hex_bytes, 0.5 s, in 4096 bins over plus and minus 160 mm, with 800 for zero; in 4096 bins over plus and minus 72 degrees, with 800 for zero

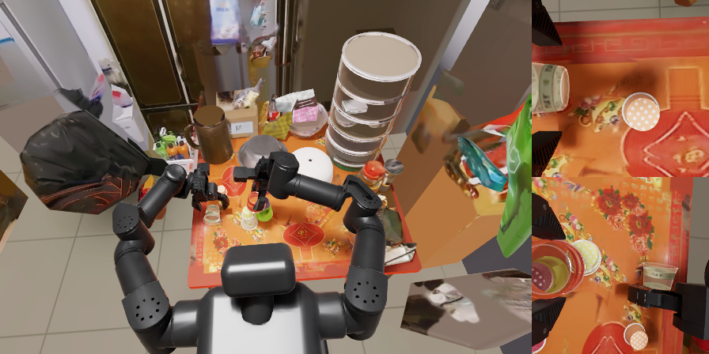R -63 1076 633, -27 96 -3, -13 -1 99, 69. L -254 1187 660, -1 100 2, 100 0 4, 96. Camera 1224, -2 82 57, 100 2 0

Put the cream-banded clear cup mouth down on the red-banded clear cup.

80680A8088008008006228037FF8877F780980C74F
